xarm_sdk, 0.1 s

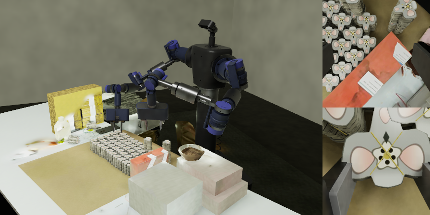R 601 -72 55, 13 35 -93, 94 -34 0, 40. L 487 381 269, -18 -40 -90, -91 41 0, 65. Camera 942 1735 904, -32 -88 -34, -94 34 0
right.set_servo_cartesian([600.9, -72.3, 55.1, 179.9, -21.6, 70.1])
right.set_gripper_position(377)
left.set_servo_cartesian([487.4, 380.8, 268.6, 179.9, -25.9, -114.5])
left.set_gripper_position(617)

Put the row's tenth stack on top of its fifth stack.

right.set_servo_cartesian([600.9, -72.4, 55.1, 179.8, -21.7, 70.1])
right.set_gripper_position(319)
left.set_servo_cartesian([487.5, 380.8, 268.7, 179.9, -25.9, -114.4])
left.set_gripper_position(618)
